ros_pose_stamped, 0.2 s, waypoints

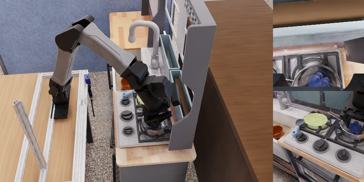R 374 -193 38, 44 -4 -90, -9 -100 0, 41. Camera 250 -908 899, 6 72 -69, 100 -9 -1
pose: {position: {x: 0.3739, y: -0.1926, z: 0.0382}, orientation: {x: 0.972, y: -0.046, z: 0.229, w: 0.010}}
gripper: {position: 0.0414}

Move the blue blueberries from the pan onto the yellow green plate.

pose: {position: {x: 0.3762, y: -0.1932, z: 0.0812}, orientation: {x: 0.971, y: -0.045, z: 0.233, w: 0.012}}
gripper: {position: 0.0000}
